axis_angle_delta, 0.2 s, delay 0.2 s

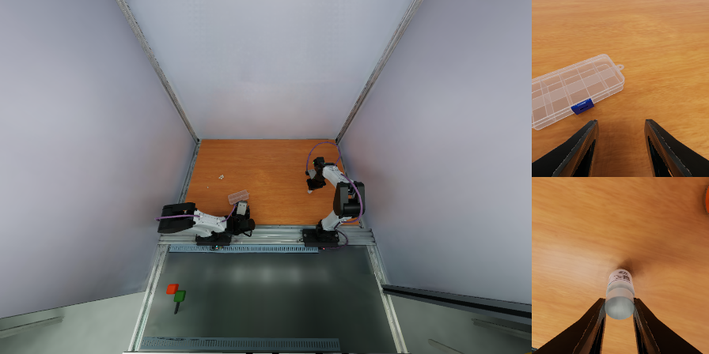R 280 -285 66, 2 6 -100, 29 -96 -5, 23. L 160 137 50, 85 -15 -50, -16 -99 1, 41. Camera -162 6 967, 50 0 -86, 0 -100 0

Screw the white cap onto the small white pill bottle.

right position: 0.0 -0.8 -1.1; rotation: -0.90 0.44 -0.01 2.8; gripper: 0.0
left position: 0.3 1.2 -0.1; rotation: 0.46 -0.63 0.63 3.2; gripper: 4.0
